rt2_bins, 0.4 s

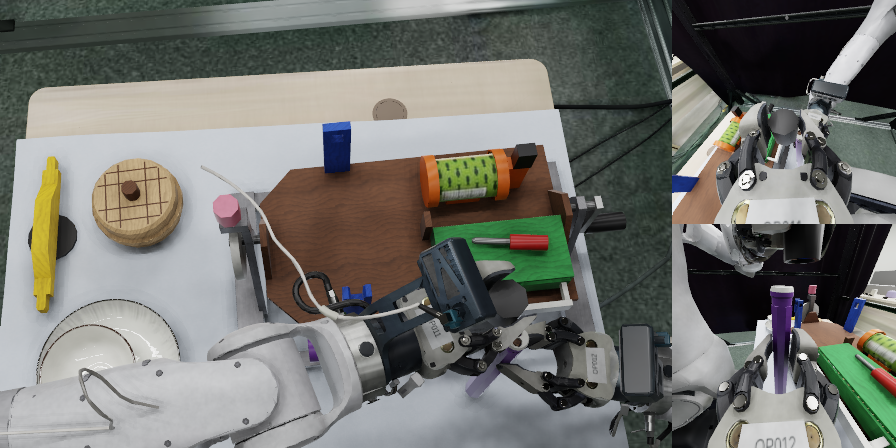R 296 -126 209, 19 96 21, 98 -19 0, 23. L 322 -116 328, 31 -94 -13, -95 -31 -7, 39. Camera 129 62 1014, 37 -3 -93, -7 -100 0

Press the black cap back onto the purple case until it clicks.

0 128 128 128 128 128 128 255 110 115 113 131 145 96 255
